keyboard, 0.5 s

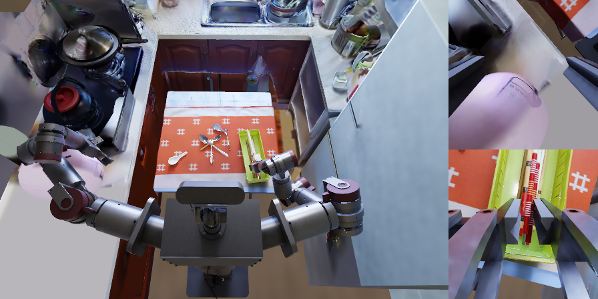R 171 1127 540, 0 89 46, 95 -15 29, 14. L -511 947 502, -2 96 27, 72 20 -66, 82. Camera 1222, 1 87 49, 100 -1 0

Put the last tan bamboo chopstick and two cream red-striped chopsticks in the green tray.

R> d13 f48 s2 k1 e1 l1 x14
